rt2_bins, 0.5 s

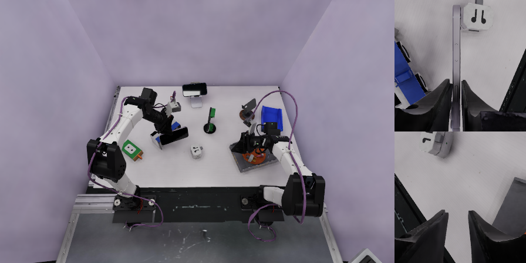R 233 -185 121, 33 78 -54, 54 -62 -57, 24. L 297 133 179, 5 -68 -73, -89 -37 28, 10. Camera -173 11 951, 52 -1 -85, -1 -100 0

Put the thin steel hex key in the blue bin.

0 132 80 122 84 161 78 183 165 167 115 149 103 182 255
